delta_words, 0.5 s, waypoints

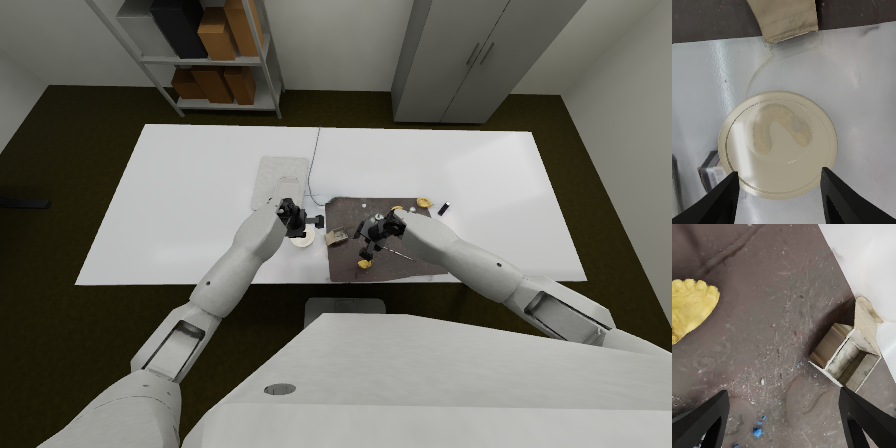R 103 801 226, -42 91 -5, -81 -34 47, 67. L -131 788 266, 15 99 -1, -2 0 -100, 49. Base. Head 0 69. Camera 894, 0 94 35, 100 0 0

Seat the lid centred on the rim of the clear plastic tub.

R right 54 up 7 away 13 tipnear 9 ccw 7 tipright 10 open 1 L left 3 up 1 away 1 tipaway 0 open 1
